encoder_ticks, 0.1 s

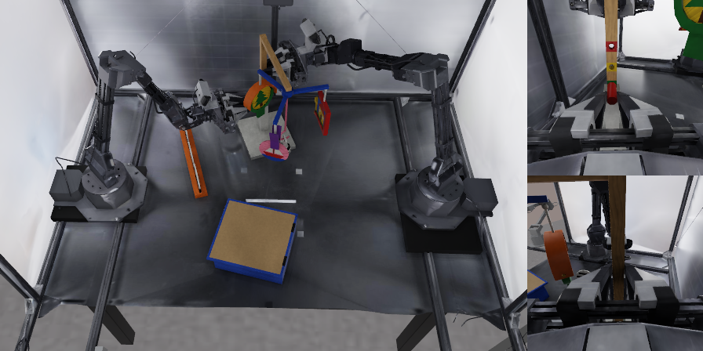R joints -49 26 1 99 70 -119, 278 26 271, -33 94 -1, 94 33 0, 16. L joints 44 22 47 28 -72 -9, 263 72 138, 33 -94 0, -94 -33 0, 13. Camera -742 4 1206, 57 1 -82, 3 -100 0
1485,2339,2060,3174,2847,696,16,2553,2294,2586,2364,1234,1940,13

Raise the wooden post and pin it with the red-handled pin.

1485,2323,2053,3178,2849,694,0,2547,2300,2569,2359,1246,1937,7
